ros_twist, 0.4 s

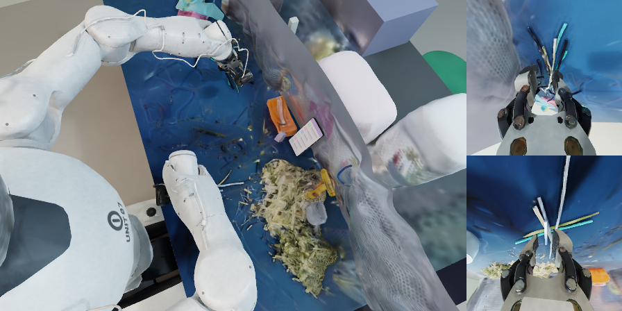R 251 117 58, 1 0 -100, 20 98 0, 27. L 551 539 99, 35 17 -92, -93 -9 -37, 26. Camera 298 -113 943, 13 33 -94, 93 -36 0

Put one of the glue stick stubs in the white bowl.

right_twist: {linear: {x: -0.001, y: 0.002, z: -0.077}, angular: {x: 0.01, y: 0.01, z: 0.00}}
right_gripper: {position: 0.026}
left_twist: {linear: {x: 0.000, y: 0.000, z: 0.000}, angular: {x: 0.00, y: 0.00, z: 0.00}}
left_gripper: {position: 0.026}
